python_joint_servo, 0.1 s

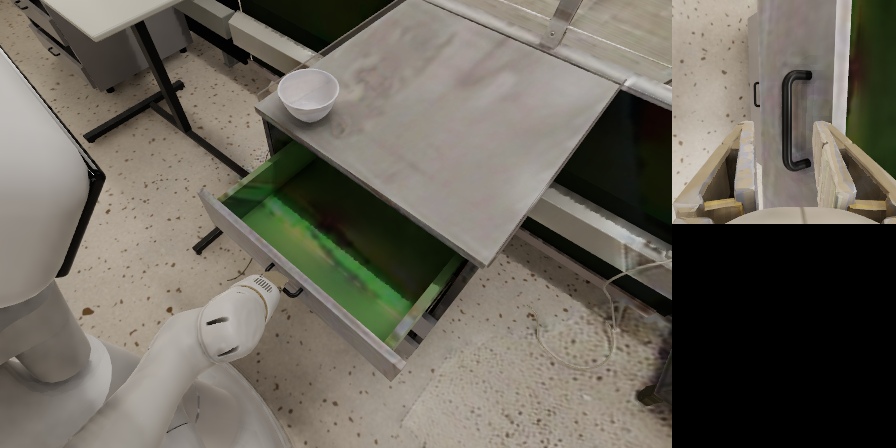R joints -3 -26 66 148 4 13 -36, 303 8 -118, 52 32 -79, 82 6 56, 43. Camera 199 -277 577, 36 38 -85, 72 -69 0
arm.servo_j([-0.044, -0.459, 1.147, 2.583, 0.076, 0.223, -0.630])
arm.gripper.move(0.043)

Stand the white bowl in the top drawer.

arm.servo_j([0.011, -0.517, 1.101, 2.576, 0.177, 0.278, -0.715])
arm.gripper.move(0.052)
